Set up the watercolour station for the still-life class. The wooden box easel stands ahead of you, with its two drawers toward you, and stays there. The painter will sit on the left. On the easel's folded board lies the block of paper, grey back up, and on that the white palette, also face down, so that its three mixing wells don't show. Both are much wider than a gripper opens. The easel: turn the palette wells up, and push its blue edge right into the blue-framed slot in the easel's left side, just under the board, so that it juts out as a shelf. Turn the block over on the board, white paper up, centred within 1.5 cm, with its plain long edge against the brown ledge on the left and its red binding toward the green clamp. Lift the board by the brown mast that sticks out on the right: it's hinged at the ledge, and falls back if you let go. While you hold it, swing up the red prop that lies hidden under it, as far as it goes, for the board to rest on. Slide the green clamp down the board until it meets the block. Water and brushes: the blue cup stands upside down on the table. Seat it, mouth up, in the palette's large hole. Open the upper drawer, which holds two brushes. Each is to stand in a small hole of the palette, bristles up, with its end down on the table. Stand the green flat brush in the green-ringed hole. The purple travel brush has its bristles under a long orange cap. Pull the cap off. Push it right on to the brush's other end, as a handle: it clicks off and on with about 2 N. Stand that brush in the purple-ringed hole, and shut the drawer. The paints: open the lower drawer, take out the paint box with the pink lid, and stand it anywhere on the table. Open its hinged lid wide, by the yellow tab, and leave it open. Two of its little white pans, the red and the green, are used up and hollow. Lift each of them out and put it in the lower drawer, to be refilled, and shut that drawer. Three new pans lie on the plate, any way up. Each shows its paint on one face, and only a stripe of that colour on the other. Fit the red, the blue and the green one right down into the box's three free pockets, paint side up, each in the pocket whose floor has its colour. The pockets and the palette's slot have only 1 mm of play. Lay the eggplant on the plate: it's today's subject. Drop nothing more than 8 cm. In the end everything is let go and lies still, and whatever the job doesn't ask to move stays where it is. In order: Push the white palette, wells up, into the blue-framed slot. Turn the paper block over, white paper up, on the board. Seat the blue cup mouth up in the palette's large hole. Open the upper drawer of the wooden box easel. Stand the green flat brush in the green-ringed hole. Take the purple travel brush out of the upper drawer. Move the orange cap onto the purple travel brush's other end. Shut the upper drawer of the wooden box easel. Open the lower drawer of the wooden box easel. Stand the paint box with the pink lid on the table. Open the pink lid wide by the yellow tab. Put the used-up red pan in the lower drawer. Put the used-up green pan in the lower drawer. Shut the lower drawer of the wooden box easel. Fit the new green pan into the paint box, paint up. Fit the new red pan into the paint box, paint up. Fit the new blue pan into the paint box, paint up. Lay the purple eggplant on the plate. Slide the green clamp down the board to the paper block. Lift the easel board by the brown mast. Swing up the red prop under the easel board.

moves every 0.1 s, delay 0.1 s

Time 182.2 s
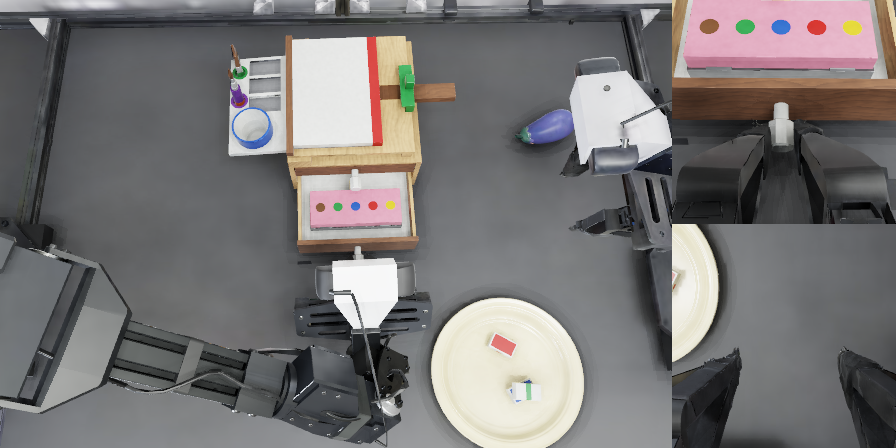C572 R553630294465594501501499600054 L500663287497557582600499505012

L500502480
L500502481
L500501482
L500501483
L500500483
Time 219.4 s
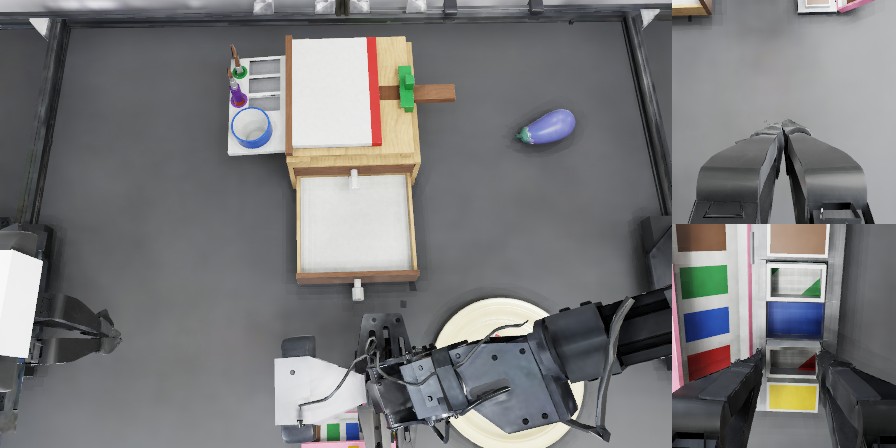C572 R502667248479598500496500600029 L447620260557582500501500400000

R500500500500501500495
R500500500500500500495
R500500501500500500495
R500500500500500500505
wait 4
R495490499499500502500
R490479499499500504500
R491462499499500504500
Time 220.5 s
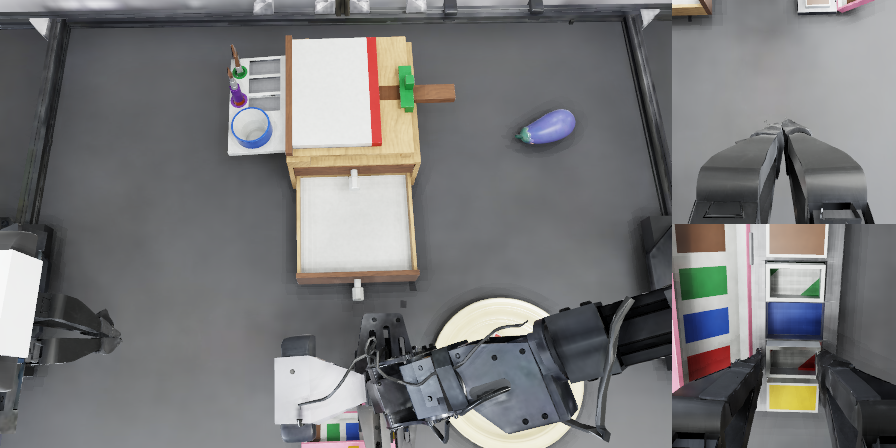C572 R502666248479598500497500600029 L447620260557582500501500400000

R493447498499500504500
R494444512499500504500
R495448527
R494469539500501501500
R494487544500502499500
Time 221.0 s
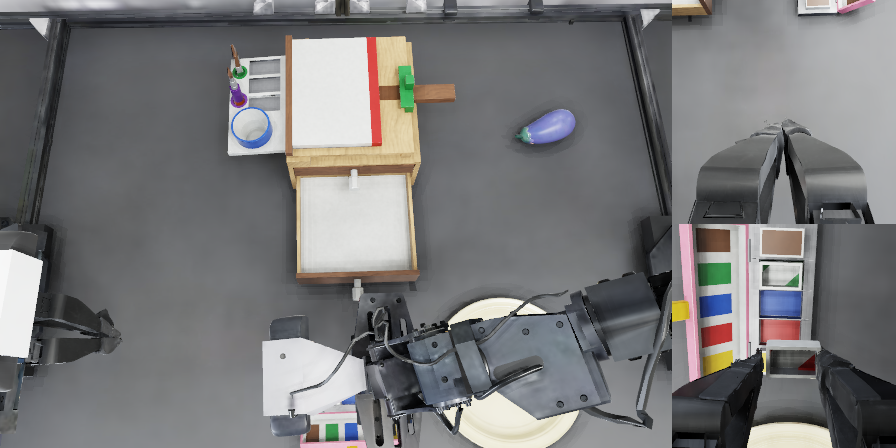C572 R501651253478597499495500600029 L447620260557582500501500400000

R494500542500502498500
R495501529
R494501529
R492499533
R490498539
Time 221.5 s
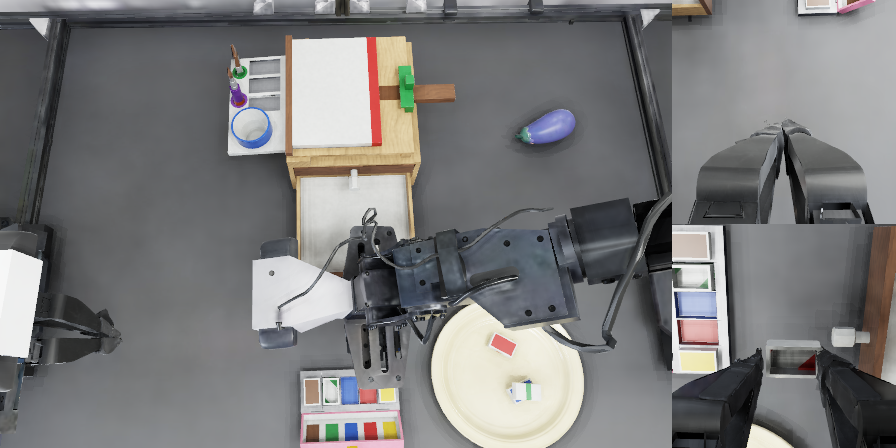C572 R499650269480598500496499600029 L447620260557582500501499400000

R490498545499503501500
R491499544
R494498534
R496500529
R497502528500500499500
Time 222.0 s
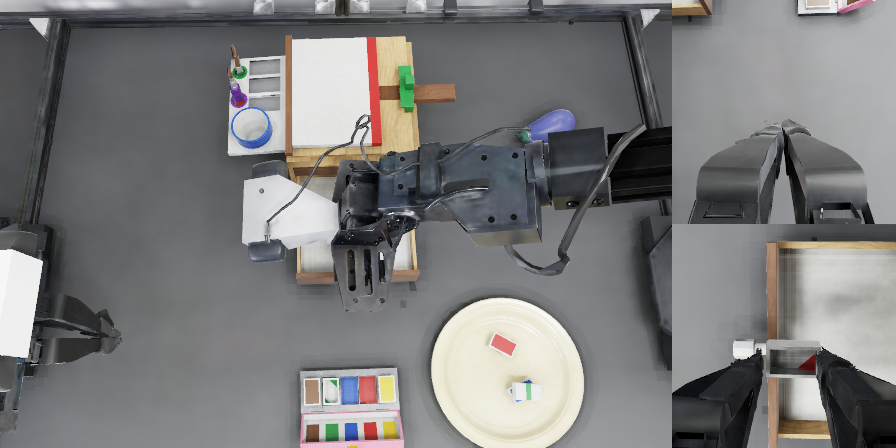C572 R496651286480598500498500600029 L447620260557582500501499400000

R502513522499500498500
R505521515499501497500
R506523508
R506522503
R504519502
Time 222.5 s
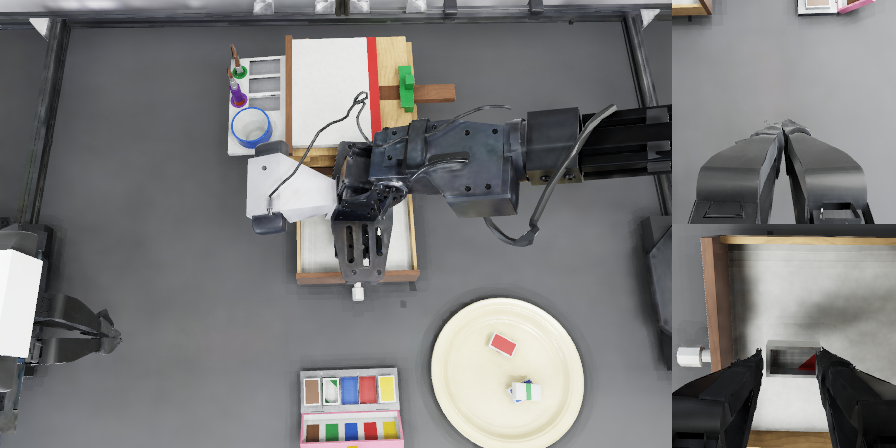C572 R497657292482598500498500600029 L447620260557582500501499400000

R504517501
R503514500
R503511501
R503510501
R500505502500500500500
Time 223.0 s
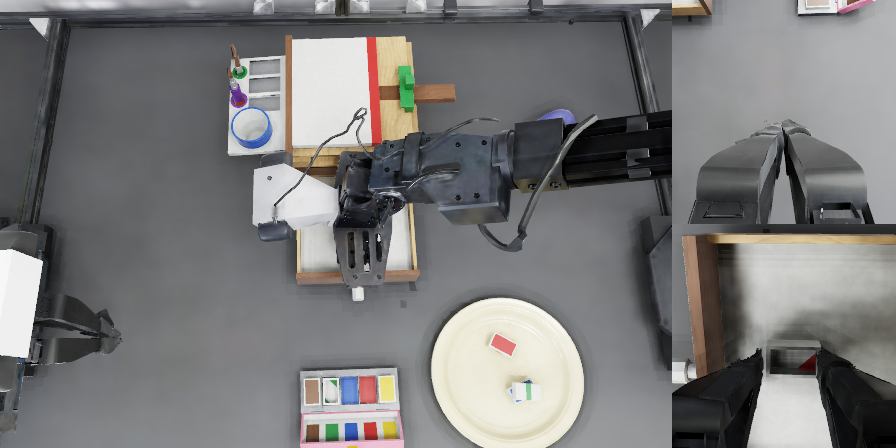C572 R497663292482598500498500600029 L447620260557582500501499400000

R497501502500500502500
R495500502500500503500
R496500502
R499500502
hold
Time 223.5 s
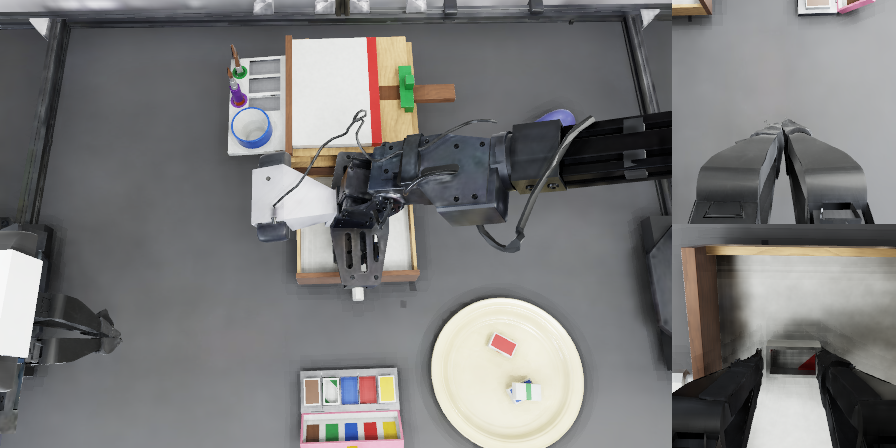C572 R496663292480598500498500600029 L447620260557582500501499400000

hold
hold
hold
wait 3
R500500500500500500514
R500500500500500500509
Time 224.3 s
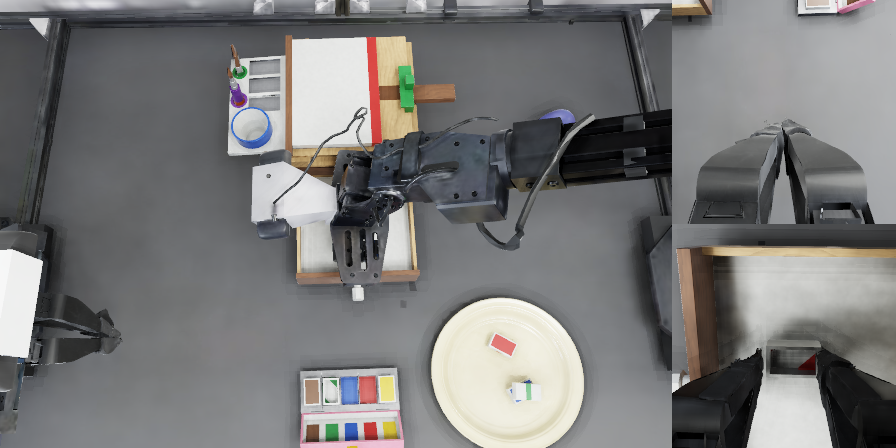C572 R496663293479598500498500600031 L447620260557582500501499400000

R500500500500500500505
hold
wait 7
R498479500500500501500
R496457500500500502500
R492455486
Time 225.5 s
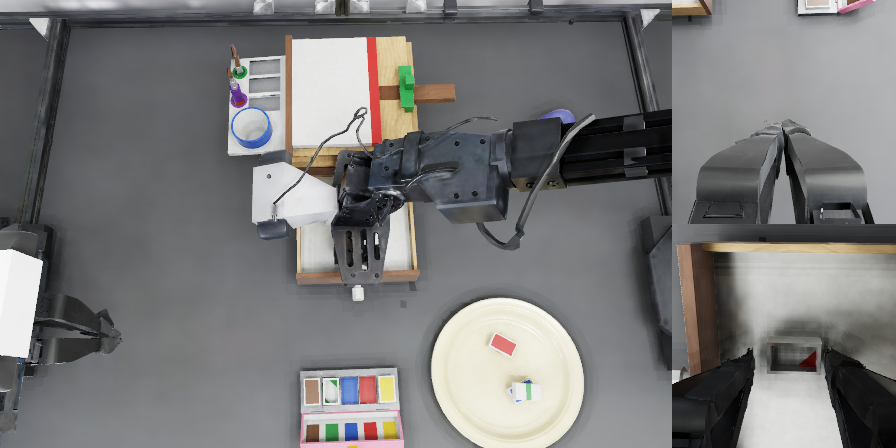C572 R497660292481598499498500600039 L447620260557582500501499400000

R489462473501500503500
R489475466
R490484459500498501500
R491490457
R492496456500498501500
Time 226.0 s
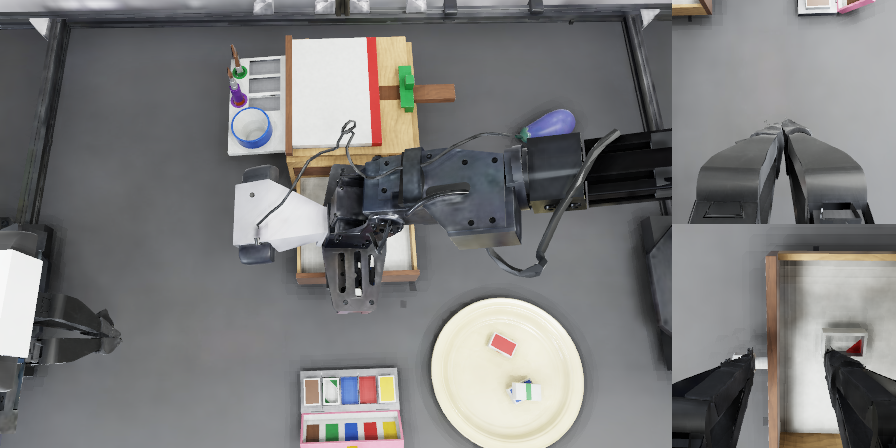C572 R494653281481598499499501600039 L447620260557582500501499400000

R493497465
R494500464
R494499461
R493499455
R493498463
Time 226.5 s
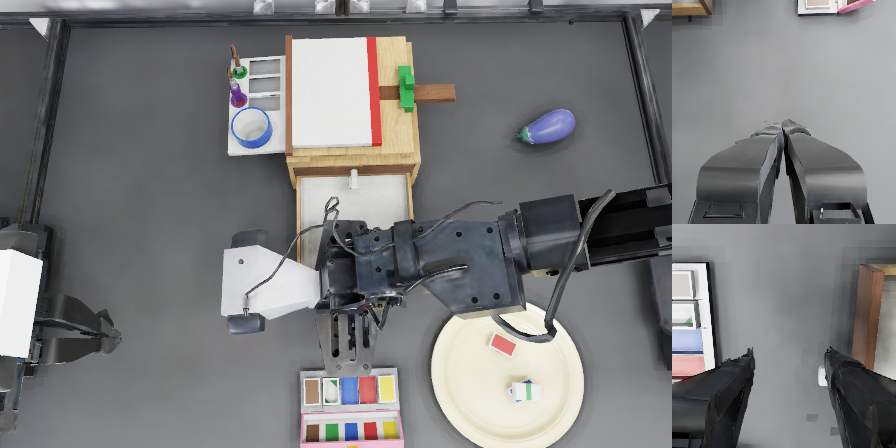C572 R493654265481598499499501600039 L447620260557582500501499400000

R495500465
R495501468
R496502468
R496501469
R496499475
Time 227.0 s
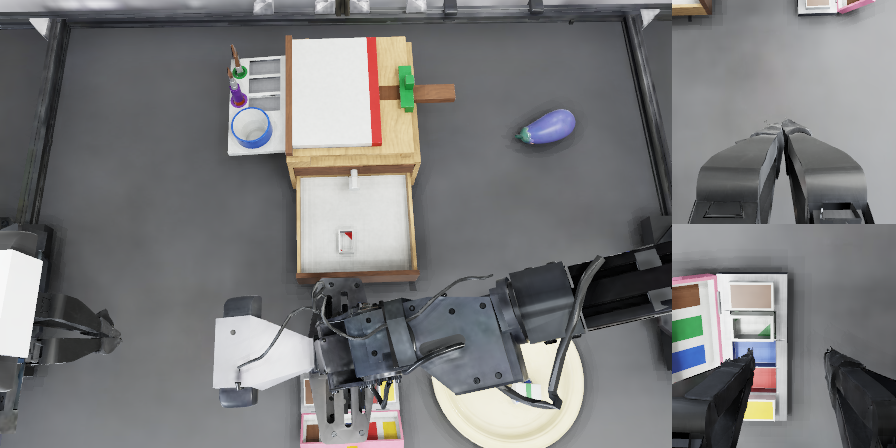C572 R492656253482598499498500600039 L447620260557582500501499400000

R497502484
R497505490
R497505493500500503500
R498505494
R500506494
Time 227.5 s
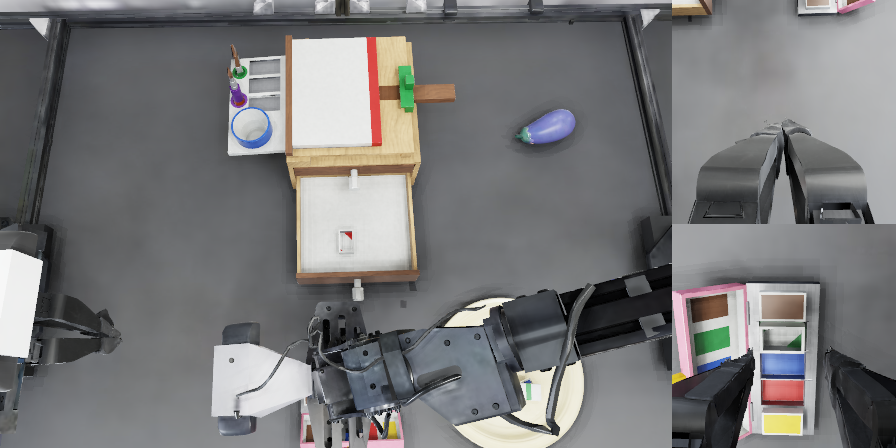C572 R491658250480598499498500600039 L447620260557582500501499400000

R501508494
R502508494
R502505494
R501502495
R502501495
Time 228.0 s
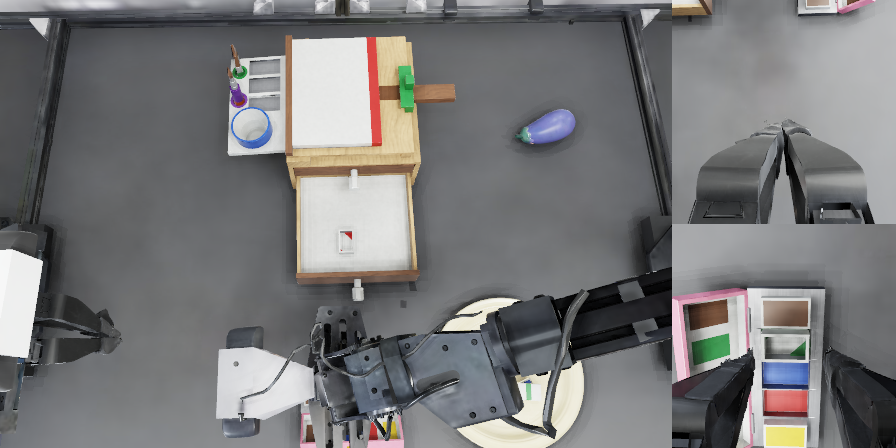C572 R491661249479598499498500600039 L447620260557582500501499400000

R502500495
R501500495
R501500495
R501500496
R501500498
hold
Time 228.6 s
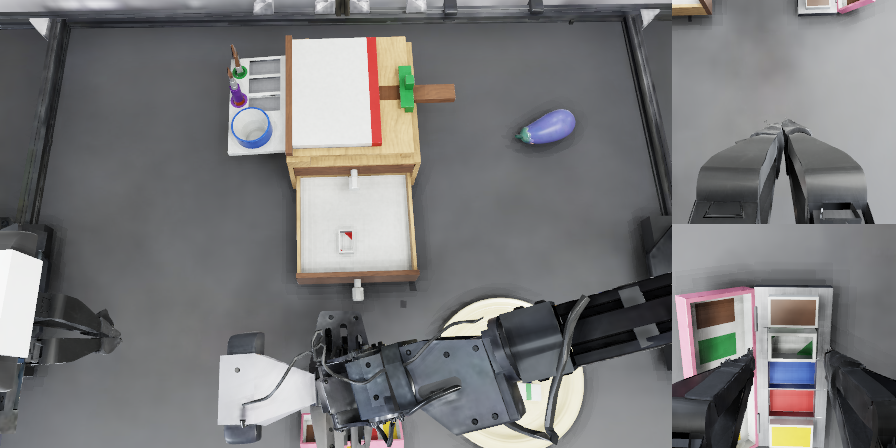C572 R491661248479598499497500600039 L447620260557582500501499400000

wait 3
R501505501500500499500
R502511501
R503514501501500498500
R503514501
R502509500
R501508499
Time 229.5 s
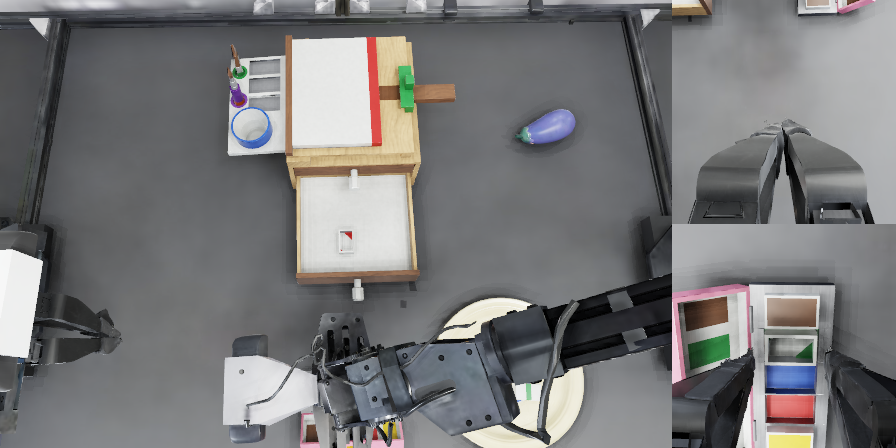C572 R492665248481598500498499600039 L447620260557582500501499400000

R501508499
R501507499
R498503498500501501500
R495500498499501502500
R496499498
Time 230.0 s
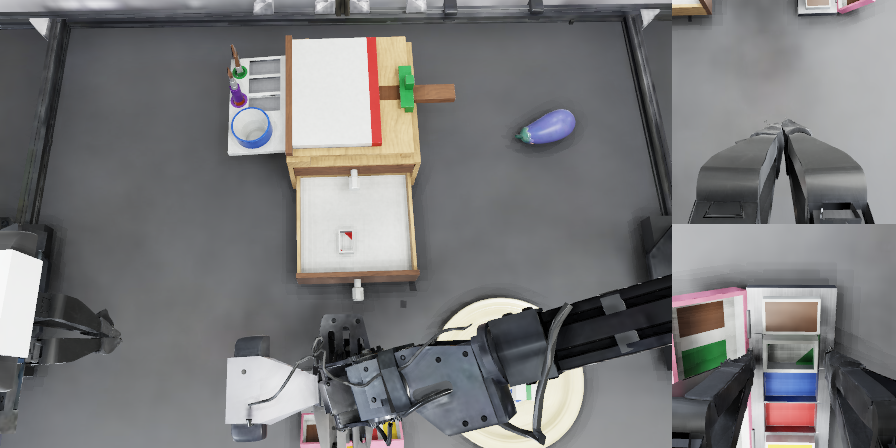C572 R492667248480598500498499600039 L447620260557582500501499400000

R497499498
R498500499
R498500499
hold
hold
R498499499
R498499499
R498499499
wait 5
R500499500500500500495
R500499500500500500495
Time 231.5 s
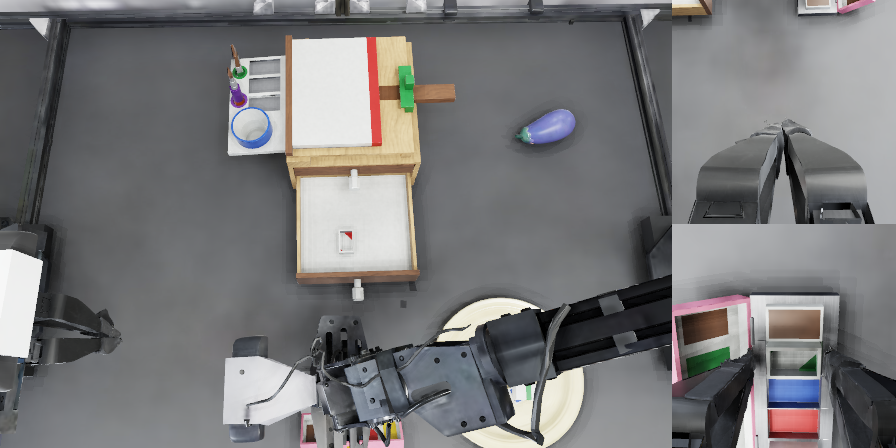C572 R491667248479598500499500600037 L447620260557582500501499400000

R500499500500500500490
R500499500500500500490
R500499500500500500490
R500500500500500500490
R501500500500500500495
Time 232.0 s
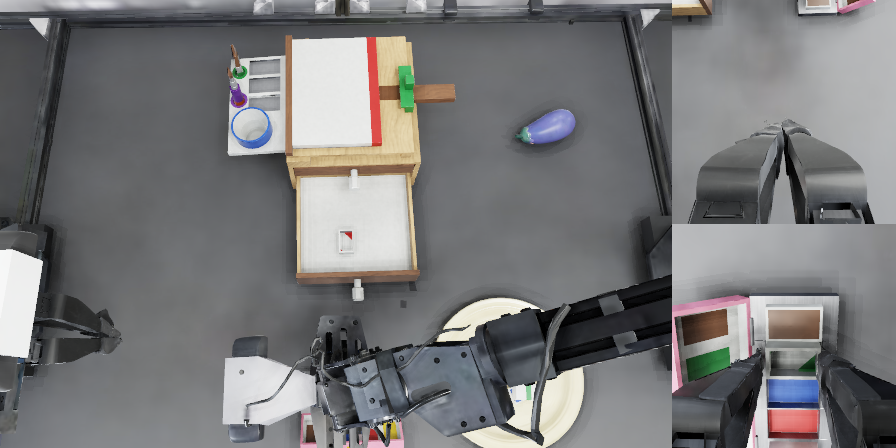C572 R491667248479598500499500600029 L447620260557582500501499400000

R500500500500500500495
R500500500500500500495
R500500500500499500505
hold
hold
hold
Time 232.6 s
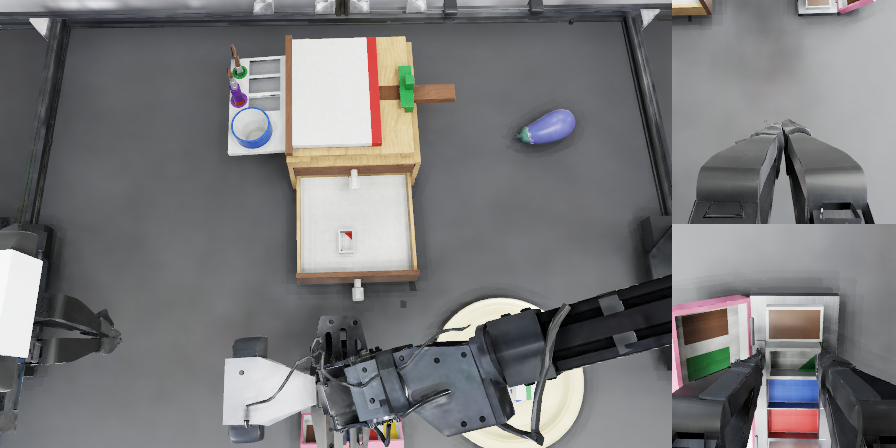C572 R491667248479598500498500600029 L447620260557582500501499400000

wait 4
R495489499500501502500
R491478499499501504500
R497464500499500503500
R506454502500500500500
R512452518
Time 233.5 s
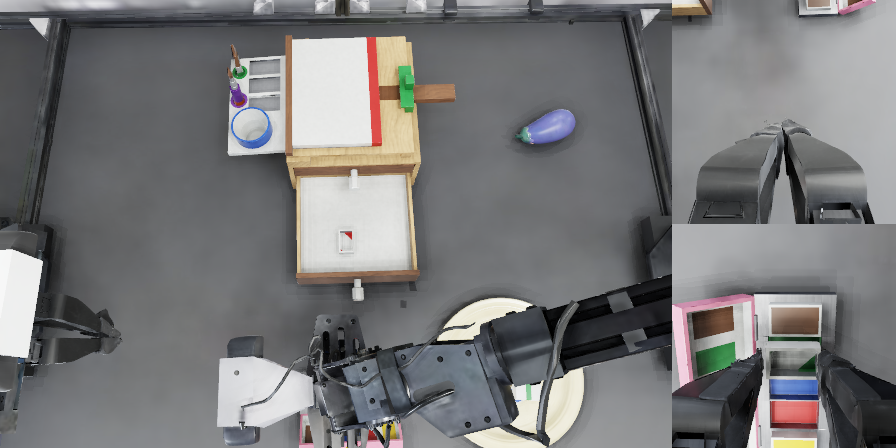C572 R491660248479598499498500600029 L447620260557582500501499400000

R516457532500501500500
R517472543
R517487549
R517495547
R512497530
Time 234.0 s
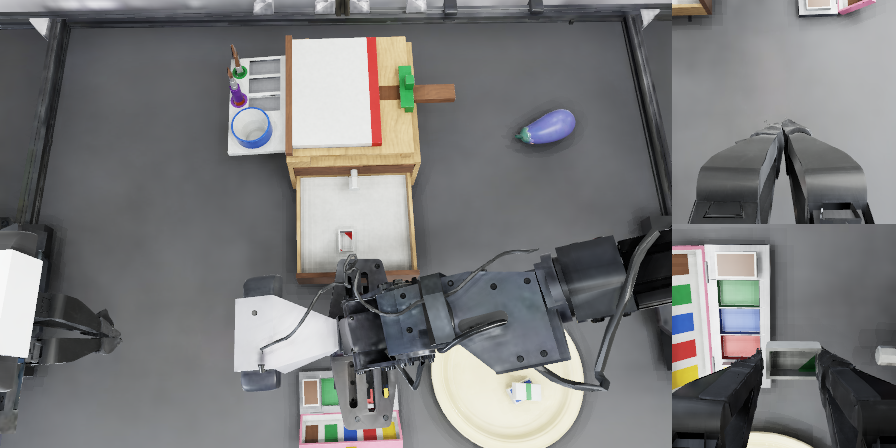C572 R497650260479598499497500600029 L447620260557582500501499400000

R512498529
R514498533
R516498541
R517498546
R518499545
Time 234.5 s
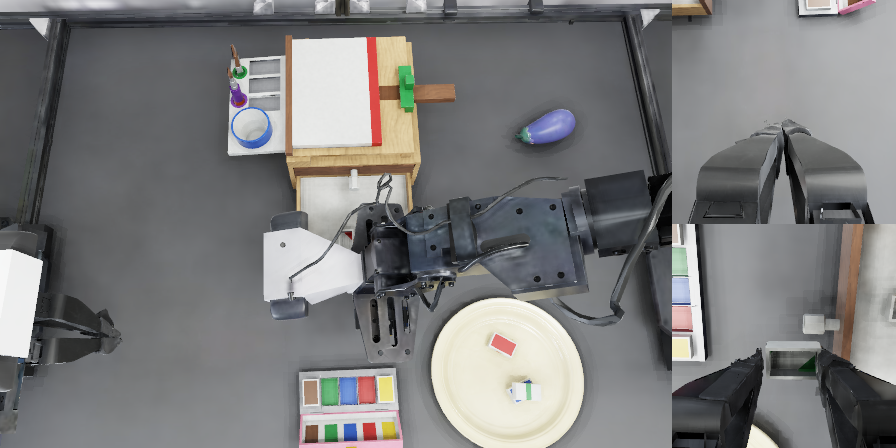C572 R502649276479598499497500600029 L447620260557582500501499400000

R515498536
R516505532500502498500
R517512530500502496500
R515521525499501496500
R512525519499501497500
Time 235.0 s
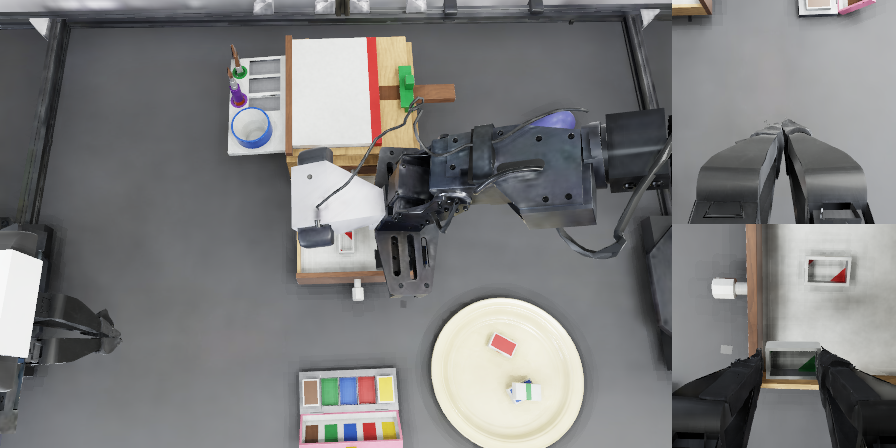C572 R508651290481598500497500600029 L447620260557582500501499400000

R509525511499501497500
R507524506
R506523503
R506522503
R506519503
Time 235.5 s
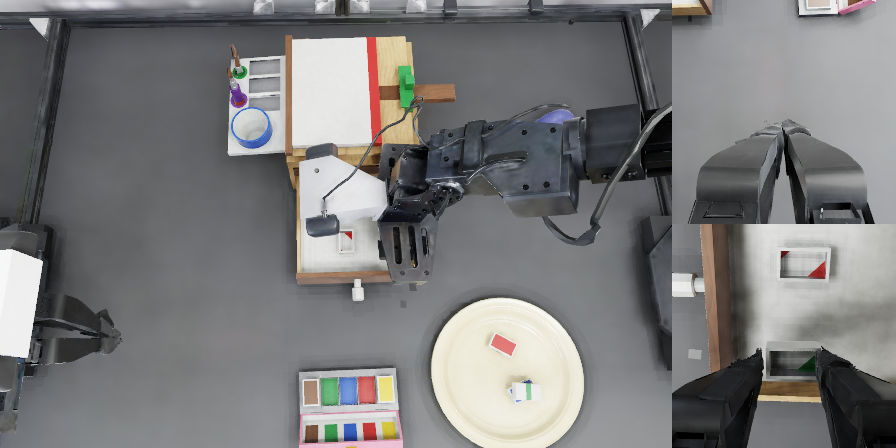C572 R508659292481598499497500600029 L447620260557582500501499400000

R506517503
R506514503
R503510503500502500500
R500506504500501501500
R499505504500501502500
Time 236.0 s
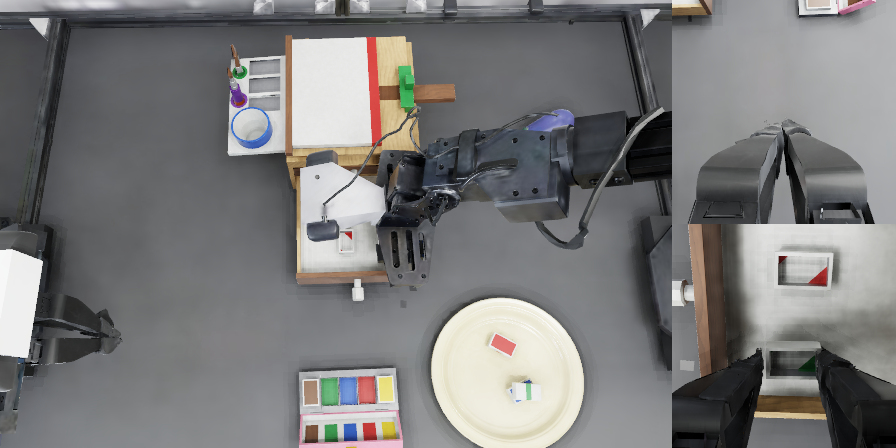C572 R508662292480598500497500600029 L447620260557582500501499400000

R500505503
R503506503
R505506503
R505506502
R505506503
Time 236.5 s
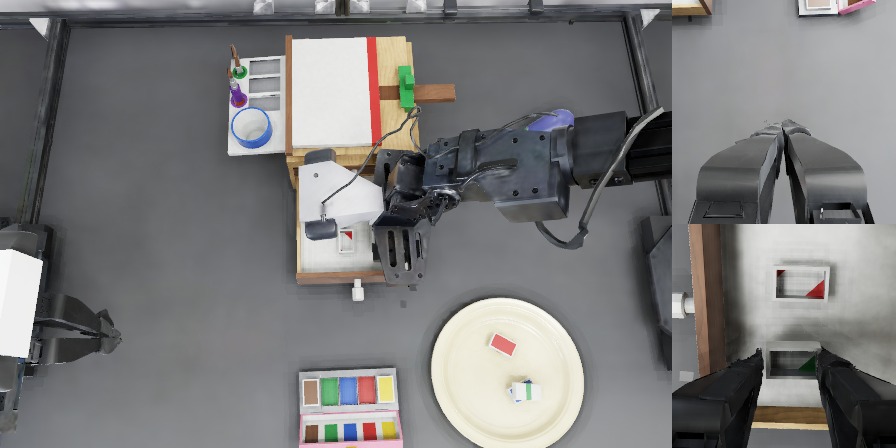C572 R506662292478597500497500600029 L447620260557582500501499400000

R505506503
R505505503
R503503501
R502502500
hold
hold
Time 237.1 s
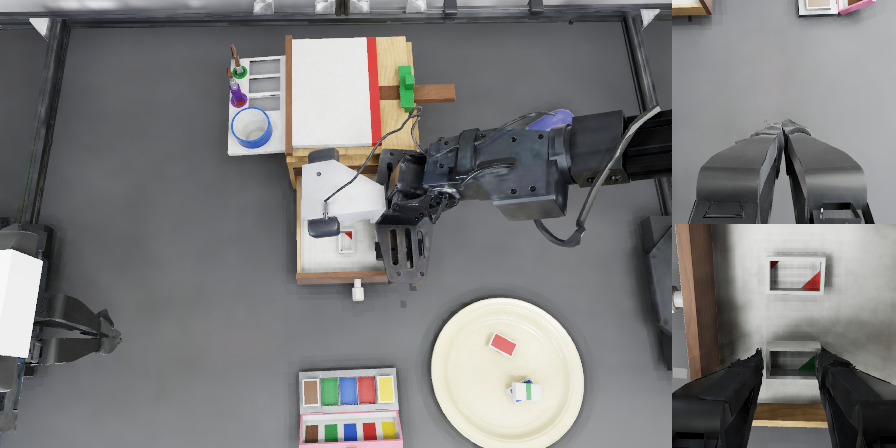C572 R508663293479598500498500600029 L447620260557582500501499400000

hold
hold
R499499500500500500514
R499499500500500500509
R500500500500500500505
hold
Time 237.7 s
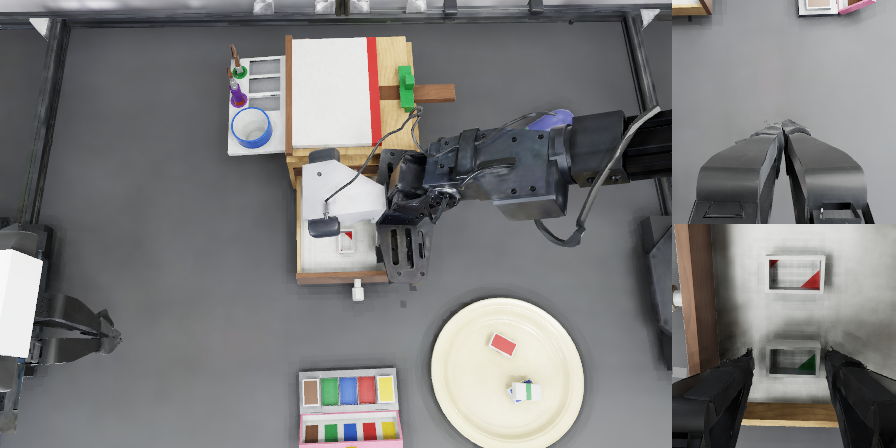C572 R508663293479598500498500600039 L447620260557582500501499400000

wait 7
R501485500 L509504502501495502500
R503470499 L517508504502489505500
R501463500 L520507503502488505500
R506462492501502503500 L520507504502487504500
R513465483502503503500 L520508506502486504500
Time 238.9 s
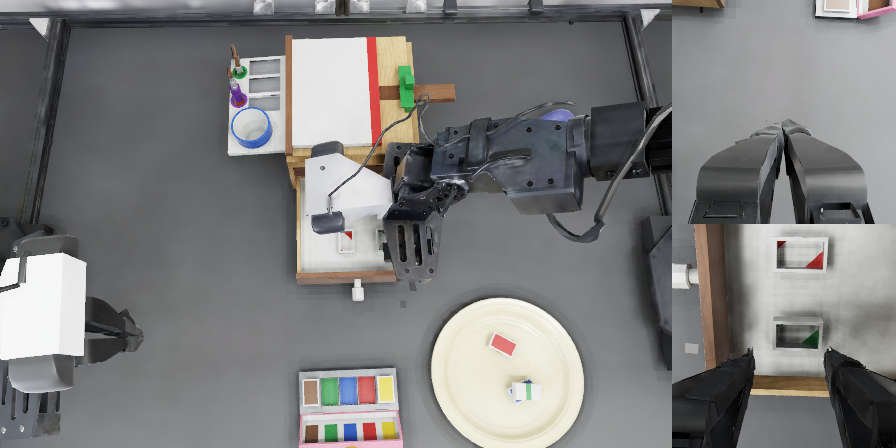C572 R510655292481598499500501600038 L452624261551586509514502401000

R517470479502503502500 L519507506502487503500
R522479471 L518507507503487503500
R525486468501501501500 L519507507503486502500
R527488467502502502500 L519508508503486501500
R519491476 L514503506502490500500
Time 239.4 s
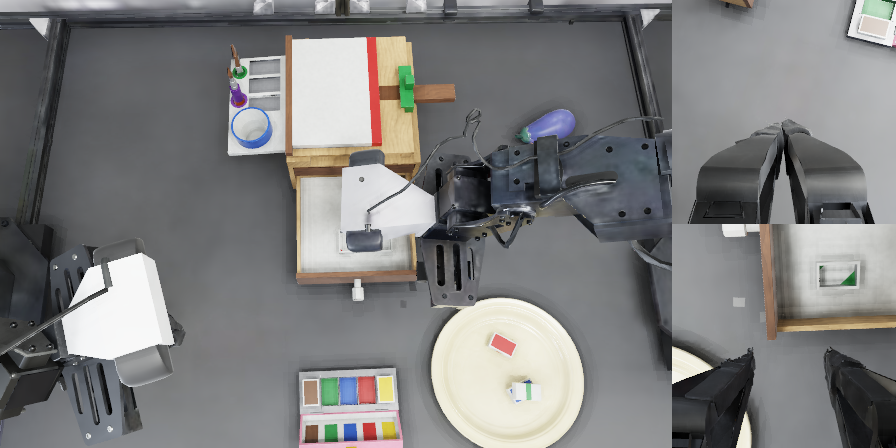C572 R519648283480598502505499600038 L459629263543588521532507406000

R519492476501499503500 L514503506502490500500
R522492474501500503500 L516504507502488499500
R526490467501500504500 L519507508503486499500
R518493475501498503500 L513503506502491499500
R519494476501497504500 L514503506503491498500
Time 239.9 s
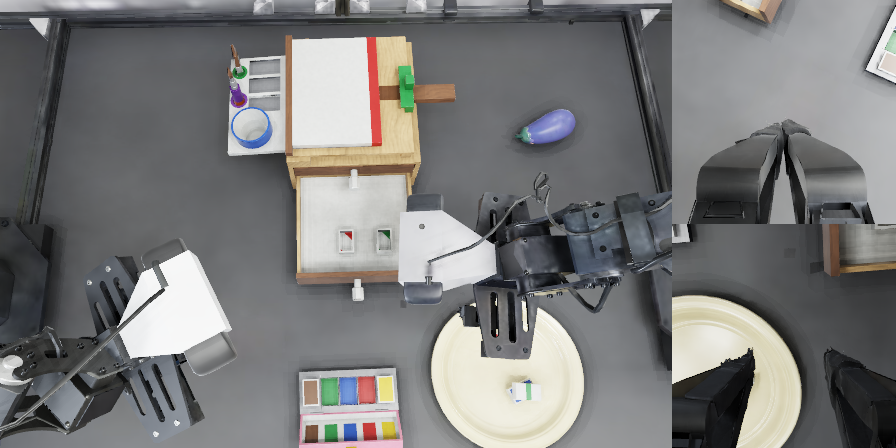C572 R528645272477597504506498600038 L465633264537587531547511413000

R522493474500498504500 L516504507503488497500
R526491468500498505500 L519506508504486497500
R519494476500497504500 L514502507503491498500
R517494476499496504500 L514502507503490497500
R519494472499496505500 L517504508503488495500
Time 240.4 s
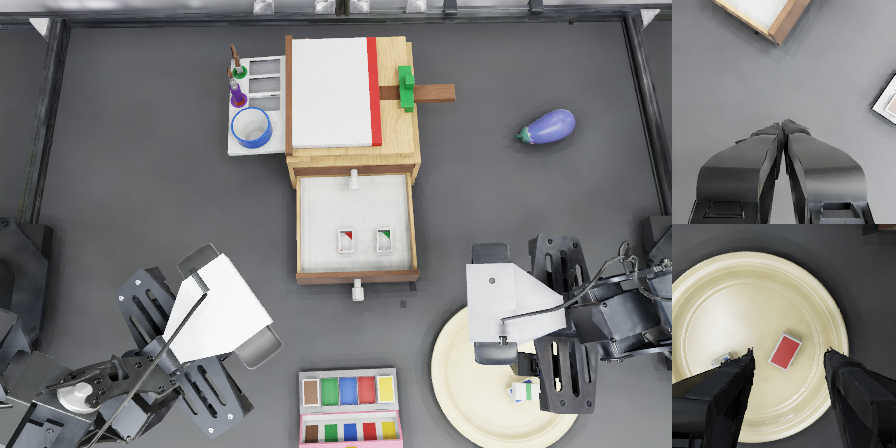C572 R537641262471596503505498600038 L471637266533585541561514422000

R522492465498495506500 L520506509504486495500
R516495475499496505500 L524508511505484493500
R507498489500498502500 L527509512506482492500
R502501498 L528511512507481490500
L529511513507481489500
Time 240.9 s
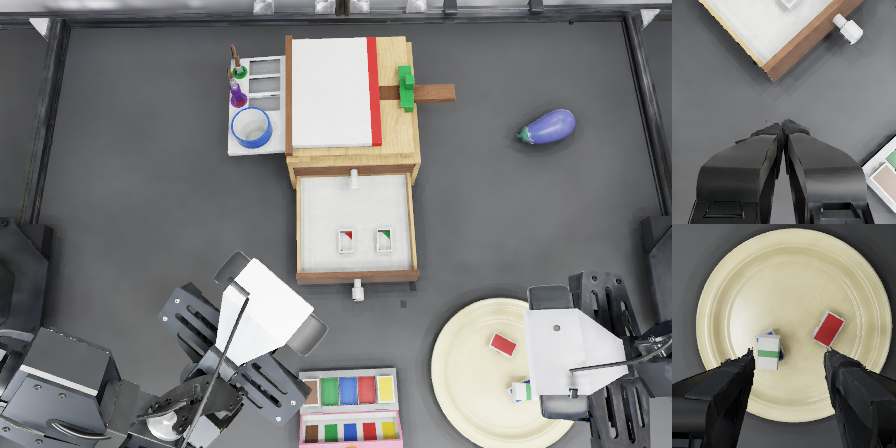C572 R543639253466594500501500600038 L481644270528579555580513441000

L529511513507482487500
L529511514507483486500
R501502499 L520519513506487489500
R501502499 L510526513505491493500
L504528512504494495500
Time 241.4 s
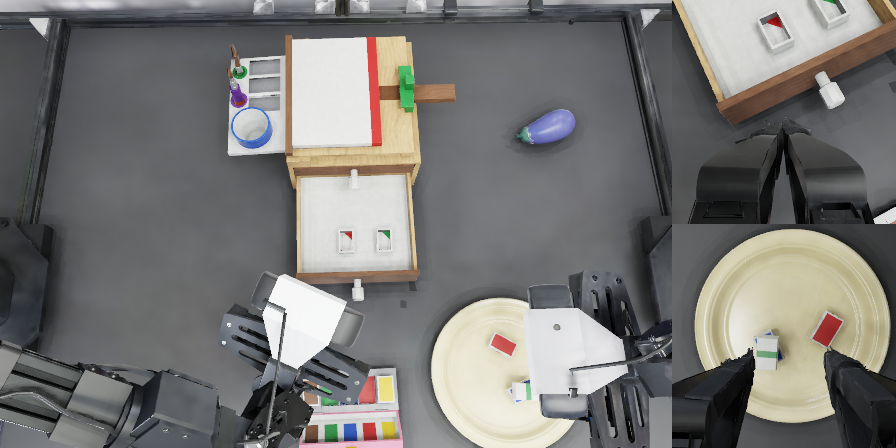C572 R543639253466594500501500600038 L490655274524569568592505462000

L501523516502496497500
L499519521
L499504531500499497500
L500490538499499496500
L500486543499499496500
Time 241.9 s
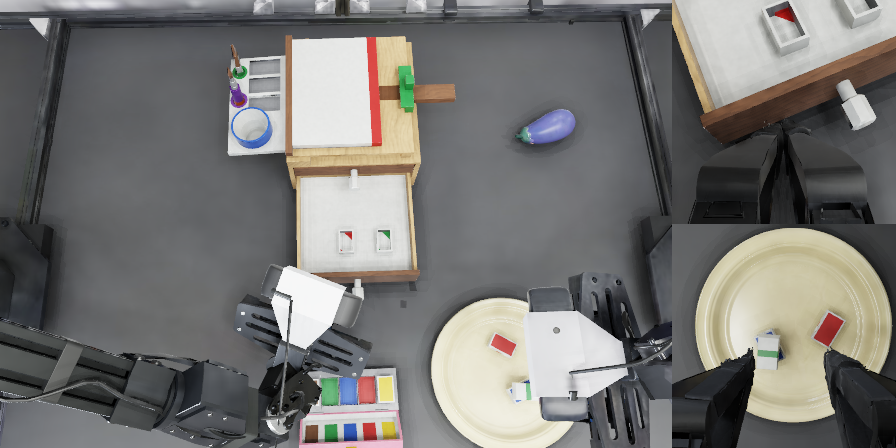C572 R543639253466594500501500600038 L490665282525568569593503464000

L499485547500499497500
L498487536
L498488535
L499488534
L499488533
